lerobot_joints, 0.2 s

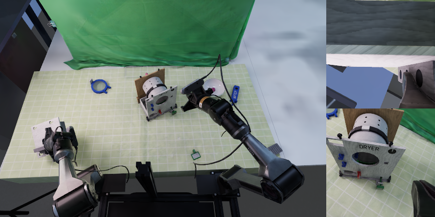R joints 31 69 -59 -14 30 1, 308 -120 261, 68 34 -65, 55 -82 15, 0. L joints 30 53 -26 43 44 71, 118 496 129, 11 66 -74, -87 -29 -39, 16. Camera -136 -10 934, 49 0 -87, 1 -100 0
{"right_j1.pos": 30.9, "right_j2.pos": 68.9, "right_j3.pos": -59.2, "right_j4.pos": -13.6, "right_j5.pos": 29.7, "right_j6.pos": 1.2, "right_grip.pos": 0, "left_j1.pos": 30.5, "left_j2.pos": 52.7, "left_j3.pos": -26.2, "left_j4.pos": 43.5, "left_j5.pos": 44.1, "left_j6.pos": 71.2, "left_grip.pos": 16}

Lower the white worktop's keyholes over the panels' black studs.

{"right_j1.pos": 30.8, "right_j2.pos": 70.6, "right_j3.pos": -61.9, "right_j4.pos": -10.9, "right_j5.pos": 29.0, "right_j6.pos": 7.4, "right_grip.pos": 0, "left_j1.pos": 28.3, "left_j2.pos": 53.7, "left_j3.pos": -31.0, "left_j4.pos": 38.5, "left_j5.pos": 45.9, "left_j6.pos": 62.1, "left_grip.pos": 0}
